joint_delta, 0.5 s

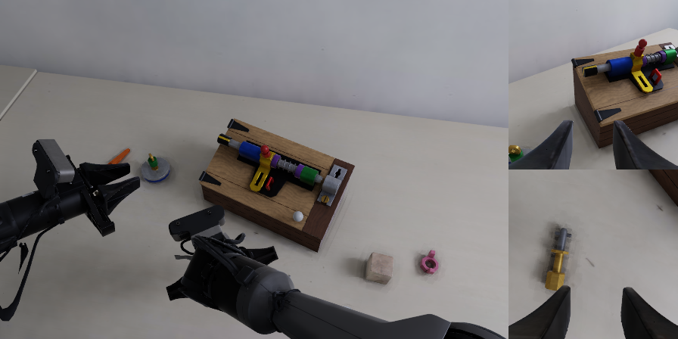R joints 63 110 -71 -23 44 46, 241 31 88, 36 8 -93, 51 -85 12, 35. L joints 17 92 -23 66 -63 -25, 334 216 175, 74 -62 -24, -64 -77 -1, 29. Camera 9 -63 697, 59 12 -80, 20 -98 0

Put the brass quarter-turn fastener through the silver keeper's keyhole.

R556526564438389732499
